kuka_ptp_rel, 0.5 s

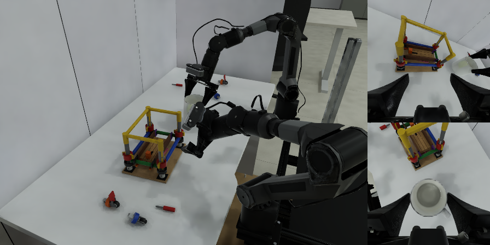R joints 31 97 -71 24 48 -52, 316 -54 129, 18 46 -87, 93 -37 -1, 84. L joints -37 47 -22 38 20 -76, 227 195 143, 73 -30 -61, -3 -91 41, 98. Camera -31 842 643, 34 -77 -55, -91 -41 0

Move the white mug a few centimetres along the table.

R: PTP_REL {A1 -1.11, A2 3.03, A3 -2.56, A4 -1.73, A5 -2.10, A6 5.32}
R: GRIP(43.1)
L: GRIP(99.8)
